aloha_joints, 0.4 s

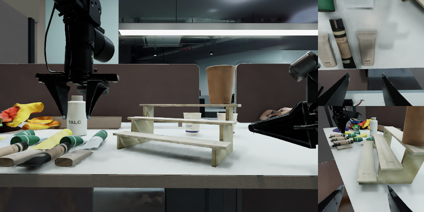R joints -4 98 11 71 -61 -15, 289 -180 79, 55 82 -16, 83 -56 -1, 70. L joints -20 115 102 -81 1 -19, 345 176 99, -11 0 -99, -1 -100 0, 48. Camera -38 -5 116, 100 2 0, 2 -100 0
[-0.356, 2.010, 1.786, -1.418, 0.015, -0.332, 0.55, -0.071, 1.715, 0.191, 1.241, -1.060, -0.259, 0.79]

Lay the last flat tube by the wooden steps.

[-0.376, 1.932, 1.748, -1.394, -0.012, -0.356, 0.55, -0.089, 1.644, 0.185, 1.153, -1.085, -0.288, 0.79]
